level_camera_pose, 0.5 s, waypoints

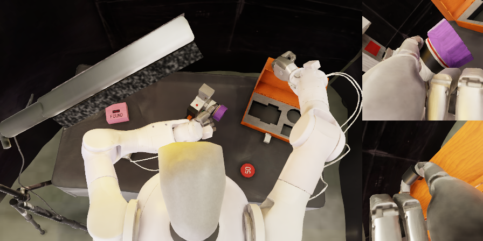R 441 1062 660, 39 49 78, 90 -1 -44, 22, tips -37 -87 195, -35 -116 195, -18 -80 97, 2 -80 89, 20 -86 80. L 141 1141 467, 81 2 59, -3 100 1, 53, tips -45 73 198, -44 139 199, -16 78 99, 5 79 94, 23 83 83. Camera 1272, -1 94 34, 100 1 0
R610766415539549578590499456022t500500500i500500500m500500500r500500500l500500500 L535785367581502559497600501053t500500500i500500500m500500500r500500500l500500500

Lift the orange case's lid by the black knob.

R610766415539549578590499456042t496508503i497492502 L535784367581501558497600501041t500499500
